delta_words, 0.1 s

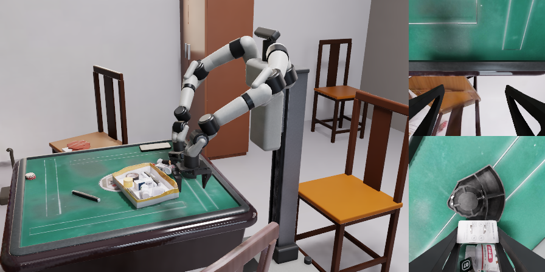R -101 810 1784, 12 99 -7, -50 0 -86, 45. L -46 712 1398, 0 100 0, 94 0 33, 89. Camera 840, 0 34 94, 100 0 0

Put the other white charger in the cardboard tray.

R left 1 up 29 tipaway 0 close 10 L right 0 open 1
